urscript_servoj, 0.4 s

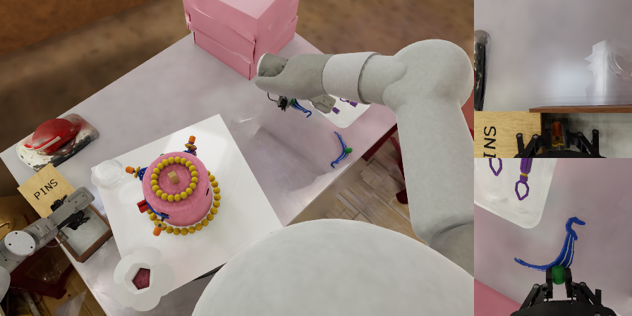R joints 91 29 -132 -57 -90 -60 1, 544 -380 67, 14 -39 -91, -54 74 -40, 16. L joints -79 53 124 -69 -43 -6 -16, 534 315 25, 51 -35 -78, -85 -31 -42, 13. Camera 108 37 897, 37 -19 -91, -47 -89 0
servoj([1.5855, 0.4976, -2.2952, -0.9972, -1.5752, -1.0539, 0.0206]) # right
rq_move(199) # right
servoj([-1.3768, 0.9254, 2.1683, -1.2043, -0.7568, -0.1007, -0.2825]) # left
rq_move(208) # left

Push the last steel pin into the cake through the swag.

servoj([1.6108, 0.5330, -2.2562, -1.0411, -1.4905, -1.0853, 0.0903]) # right
rq_move(253) # right
servoj([-1.4036, 0.9484, 2.1728, -1.2538, -0.7436, -0.0681, -0.2790]) # left
rq_move(255) # left
